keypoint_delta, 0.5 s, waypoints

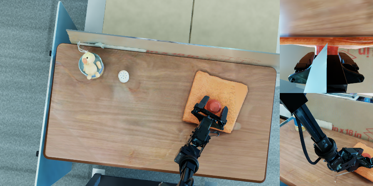R 226 1206 49, 47 42 77, -86 5 50, 49. Camera 1240, 1 100 7, 100 -1 0

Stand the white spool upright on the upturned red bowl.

R447446486478493526461494510
